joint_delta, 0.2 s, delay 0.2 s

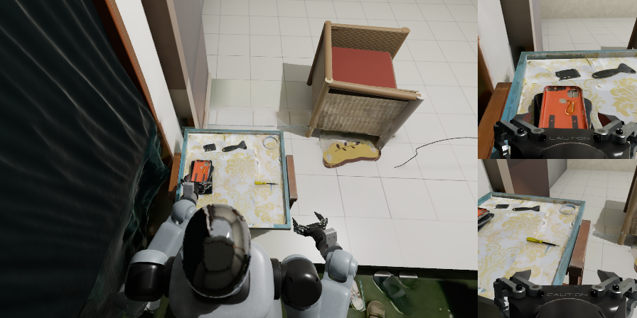R joints -108 81 73 136 13 -34 -47, 295 -315 169, 78 23 -58, 27 -96 -2, 101. L joints 66 -68 -10 -112 -33 36 -28, 522 166 75, 84 -6 -55, -7 -100 0, 101. Camera -92 -42 1332, 49 1 -87, 2 -100 0

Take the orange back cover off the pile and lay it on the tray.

L487500508532503480510500
